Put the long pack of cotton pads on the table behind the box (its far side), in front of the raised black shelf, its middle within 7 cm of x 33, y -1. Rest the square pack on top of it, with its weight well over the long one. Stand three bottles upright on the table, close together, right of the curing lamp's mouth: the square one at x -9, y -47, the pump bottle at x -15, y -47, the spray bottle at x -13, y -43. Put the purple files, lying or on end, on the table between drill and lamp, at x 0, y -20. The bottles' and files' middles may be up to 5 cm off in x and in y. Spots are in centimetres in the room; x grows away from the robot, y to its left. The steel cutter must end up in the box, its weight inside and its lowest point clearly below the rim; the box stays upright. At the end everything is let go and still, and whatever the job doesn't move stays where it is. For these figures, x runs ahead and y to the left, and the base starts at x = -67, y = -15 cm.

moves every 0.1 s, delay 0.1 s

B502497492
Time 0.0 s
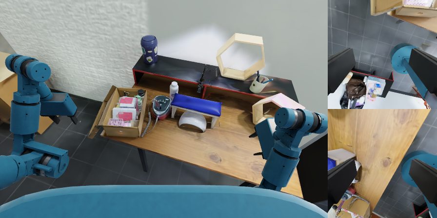C550 R603657331499596527502527404072e578642272 L394641352499600503600501499072e389623304 E500550

L502501498 B504495488
R499498501 L502500498 B506492483
R499498501 B507490480
R500499502 B508489479
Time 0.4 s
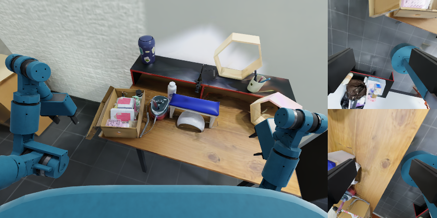C550 R605660332499596527503527404072e581645273 L395644351499600503600501500072e391626302 E500550

B508489479
B508489479
B508489479
B508489478
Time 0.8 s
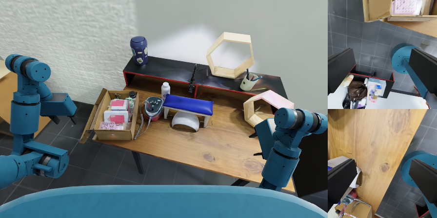C550 R604661328500596527502527404072e579646270 L395645350499600503600501498072e390627302 E500550

B508489478
B508489478
B508489478
B508489479
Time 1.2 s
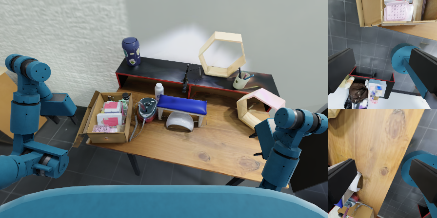C550 R602661331499596527503527404072e578646271 L393645349499600502600501500072e389627301 E500550

B508489479
B508489478
B508490478
B508490478
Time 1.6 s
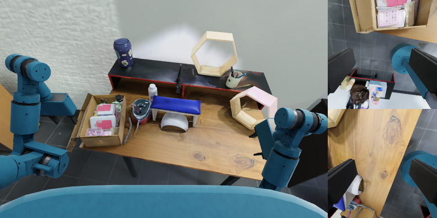C549 R602663332500596527501527404072e576648274 L393648356499600502600501497072e387629308 E500550

B508490478
B508489479
B508489479
B508489479
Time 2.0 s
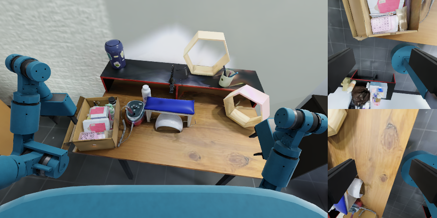C551 R605663326500596527502527404072e579648268 L395647349499600502600501498072e390629300 E500550

B508489478
B508489478
B508489478
B508489478
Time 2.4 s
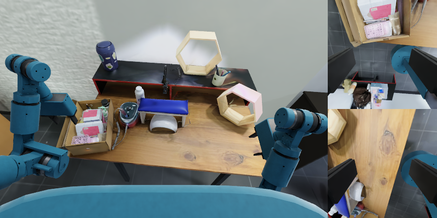C550 R604663332499596527502527404072e579648273 L395647354499600502600501498072e390629306 E500550

B508490479
B508490479
B508490478
B508489478
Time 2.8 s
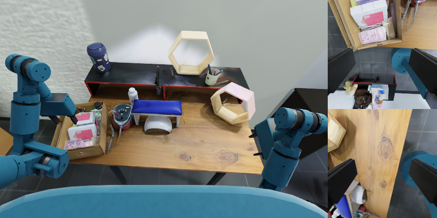C550 R603661332500596527502527404072e578646273 L394645354499600502600501498072e389627306 E500550

B508489478
B508489478
B508489478
B508490479
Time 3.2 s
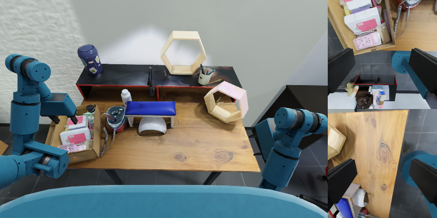C550 R603661330499596527502527404072e578646271 L394645352499600502600501498072e389627303 E500550

B508490479
B508490479
B508489478
B508489478
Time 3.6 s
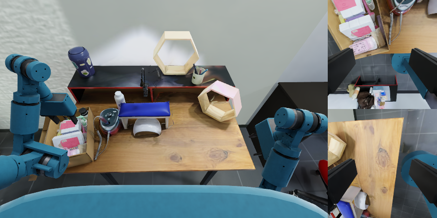C550 R602663328500596527501527404072e576648270 L393647352499600502600501497072e387629304 E500550

B509489478
B509490478
B509490479
B508490479
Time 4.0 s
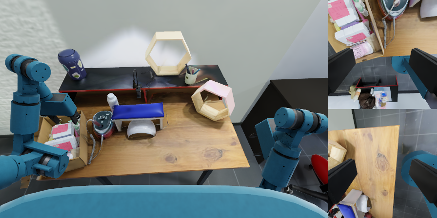C550 R603660330499596527502527404072e578645271 L393644351499600502600501499072e389625303 E500550

B508489479
B508489478
B508489478
B508490478
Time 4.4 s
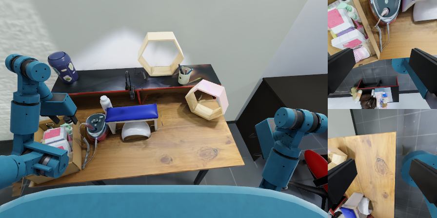C550 R603664331499596527503527404072e578649272 L393648351499600502600501499072e389630303 E500550

B508490478
B508490478
B508490479
B509490479
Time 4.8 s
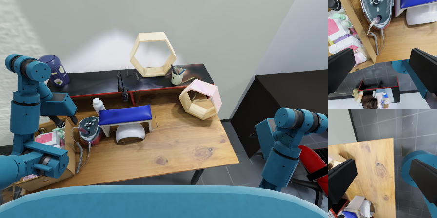C551 R604664330499596527504527404072e580649271 L395648348499600502600501500072e390630300 E500550

B509490479
B509489478
B508489478
B508489478
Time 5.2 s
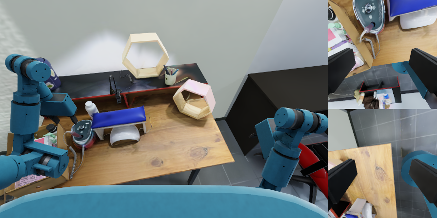C551 R605663327499596527502527404072e580648268 L395647348499600502600501499072e390629300 E500550

B508490478
B508490478
B508490479
B508490479
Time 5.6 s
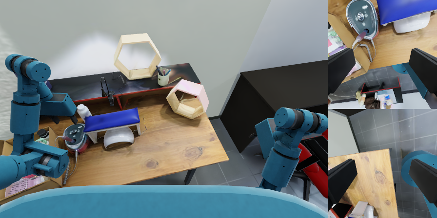C550 R604661329499596527502527404072e579646270 L394645350499600502600501499072e389626302 E500550

B508490478
B509490478
B509490478
B509490478
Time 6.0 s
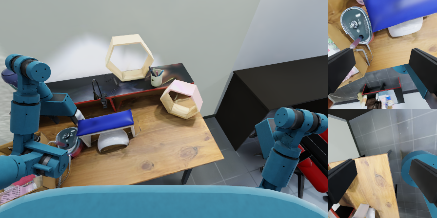C550 R606659329499596527502527404072e581644270 L396643350499600502600501499072e391625301 E500550

B508490479
B506492484
B504495490
B503498495
